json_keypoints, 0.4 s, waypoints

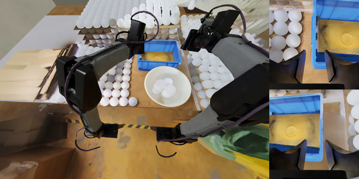R 543 -304 206, 85 6 -52, -1 -99 -12, 44. L 536 19 184, 86 -7 -51, -2 -99 10, 44. Camera 56 6 564, 40 4 -91, 6 -100 -2
{"right": {"points": [441.2, -310.9, 269.2, 543.6, -272.4, 210.4, 543.0, -335.8, 202.5]}, "left": {"points": [432.8, 26.9, 244.3, 535.5, -13.2, 186.9, 536.7, 50.9, 180.5]}}

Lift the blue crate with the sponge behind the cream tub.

{"done": true}
